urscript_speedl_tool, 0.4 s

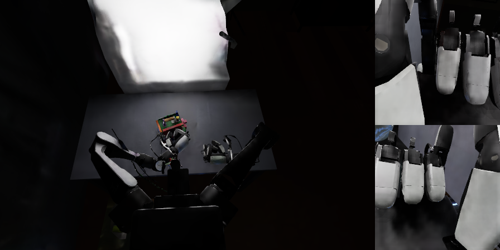R 135 1104 480, -35 63 70, 90 1 45, 34, tips 39 104 71, 42 45 77, 24 76 9, 40 74 -4, 55 72 -17. L -69 1064 542, -23 70 68, 92 -7 39, 20, tips 32 -94 72, 32 -47 74, 19 -71 12, 33 -72 -1, 47 -71 -13. Camera 1194, 1 88 48, 100 -1 0

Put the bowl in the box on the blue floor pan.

speedl(in_tool([0.003, 0.001, 0.000, 0.00, 0.00, 0.00]), a=5) # right
rq_move(149) # right
set_thumb([0.000, 0.000, 0.000]) # right
set_index([0.000, 0.000, 0.000]) # right
set_middle([0.000, 0.000, 0.000]) # right
set_ring([0.000, 0.000, 0.000]) # right
set_little([0.000, 0.000, 0.000]) # right
speedl(in_tool([-0.022, -0.003, 0.022, 0.00, 0.00, 0.00]), a=5) # left
rq_move(255) # left
set_thumb([0.000, 0.000, 0.000]) # left
set_index([0.000, 0.000, 0.000]) # left
set_middle([0.000, 0.000, 0.000]) # left
set_ring([0.000, 0.000, 0.000]) # left
set_little([0.000, 0.000, 0.000]) # left
